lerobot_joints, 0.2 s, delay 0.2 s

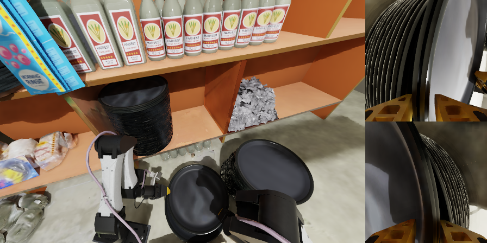R joints 72 130 9 65 24 94, 137 -103 115, 54 35 -76, -32 -75 -58, 21. L joints 5 138 15 50 55 -11, 197 194 116, 25 -80 -55, 0 -57 82, 18. Camera -6 18 865, 70 17 -69, 15 -98 -8
{"right_j1.pos": 71.6, "right_j2.pos": 129.7, "right_j3.pos": 8.8, "right_j4.pos": 64.5, "right_j5.pos": 24.1, "right_j6.pos": 94.2, "right_grip.pos": 22, "left_j1.pos": 5.5, "left_j2.pos": 137.8, "left_j3.pos": 15.3, "left_j4.pos": 50.1, "left_j5.pos": 55.1, "left_j6.pos": -11.4, "left_grip.pos": 19}

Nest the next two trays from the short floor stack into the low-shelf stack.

{"right_j1.pos": 71.5, "right_j2.pos": 130.7, "right_j3.pos": 9.5, "right_j4.pos": 65.3, "right_j5.pos": 23.0, "right_j6.pos": 94.3, "right_grip.pos": 9, "left_j1.pos": 4.1, "left_j2.pos": 137.8, "left_j3.pos": 16.3, "left_j4.pos": 47.8, "left_j5.pos": 55.2, "left_j6.pos": -10.3, "left_grip.pos": 11}
